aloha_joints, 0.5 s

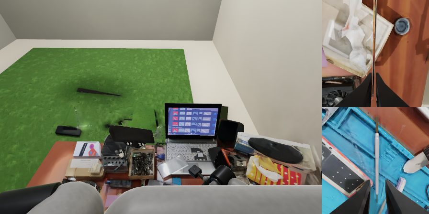R joints 17 36 -34 -109 6 67 -2, 276 -137 88, 6 5 -100, 61 -79 0, 19. L joints 44 102 -17 -130 -13 16 -18, 139 296 133, -1 -17 -99, -100 5 1, 5. Torso joints 433. Base. Camera 64 60 864, 70 0 -72, 0 -100 0
[0.772, 1.778, -0.291, -2.272, -0.220, 0.279, -0.314, 0.06, 0.299, 0.624, -0.586, -1.910, 0.102, 1.162, -0.037, 0.22, 0.433, 0.000, 0.000, 0.000]

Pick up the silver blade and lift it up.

[0.835, 1.586, -0.198, -2.161, -0.368, 0.222, -0.423, 0.00, 0.238, 0.477, -0.601, -1.678, 0.025, 1.084, -0.077, 0.21, 0.433, 0.000, 0.000, 0.000]
